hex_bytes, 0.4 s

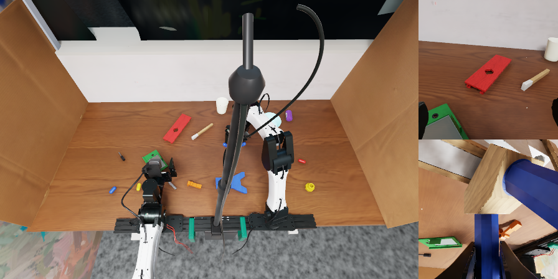R 96 855 526, -44 87 -24, 50 1 -87, 17. L -208 823 421, 2 10 99, 99 -13 -1, 91. Camera 995, 1 84 55, 100 -1 0

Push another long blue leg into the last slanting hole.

81880380F7F8813803A61800800800800800800000
